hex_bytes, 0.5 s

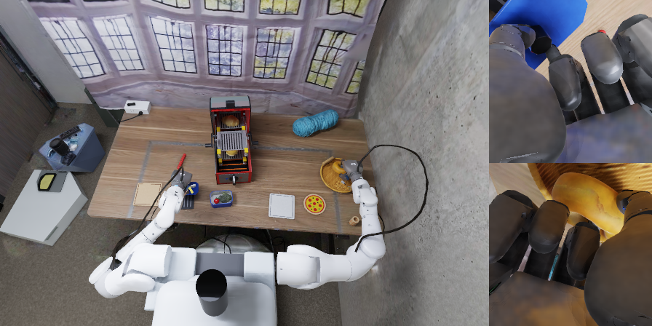R 544 1307 740, 9 96 26, -31 27 -91, 23, tips -42 -150 234, -44 -186 237, -15 -137 142, 7 -135 145, 23 -142 130. L -254 1255 614, -16 98 7, -14 -9 99, 15, tips -34 152 228, -35 179 230, -12 139 145, 10 140 147, 28 145 133. Camera 1350, 2 86 52, 100 -2 0

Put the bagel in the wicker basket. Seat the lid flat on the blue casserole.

8038228A0800800800FFF8008008008008008008008008008008008008008008007657AA7DA7F680A7E1FFF800800800800800800800800800800800800800800800
